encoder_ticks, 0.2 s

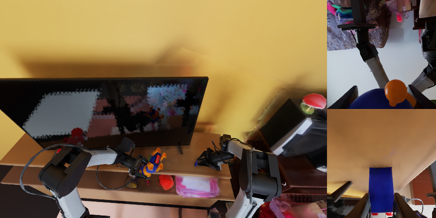R joints -8 109 63 -48 -43 83, 315 -236 44, 3 69 -72, -100 5 1, 25. L joints -23 104 46 -11 77 -106, 215 38 101, -31 -92 -22, 94 -34 9, 51. Camera -57 -34 836, 70 3 -71, 6 -100 2
1960,3290,2761,1497,1554,2995,25,1781,3235,2574,1925,2920,836,51

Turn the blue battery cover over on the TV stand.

1938,3296,2756,1497,1557,2981,22,1781,3235,2574,1925,2920,836,14
